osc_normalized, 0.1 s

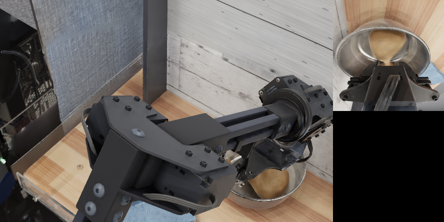R 390 15 38, -9 41 -91, -98 -19 1, 31. Camera 9 -156 611, 52 40 -76, 61 -79 0

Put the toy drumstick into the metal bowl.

[-0.031, -0.016, 0.102, -0.074, -0.008, 0.002, -0.32]
